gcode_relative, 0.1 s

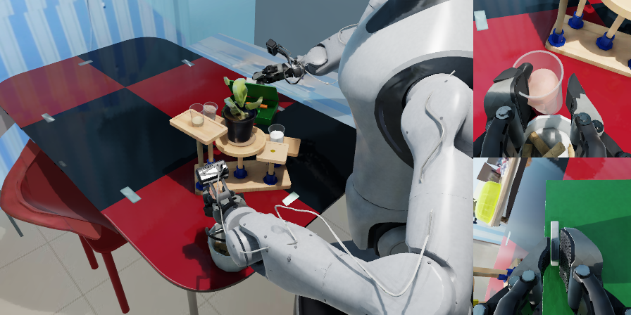R 332 -564 147, 96 9 -26, -15 -62 -77, 9. L 405 94 169, 41 -84 -35, -87 -47 10, 30. Camera 308 780 851, 5 -77 -63, -100 -7 0

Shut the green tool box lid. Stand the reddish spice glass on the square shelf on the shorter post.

T1 G91 G1 X2.7 Y8.7 Z-5.2 A-3.9 B1.2 C0.2 S0.0
T2 G91 G1 X-17.0 Y-19.4 Z7.0 A-0.1 B-0.3 C-1.3 S24.3
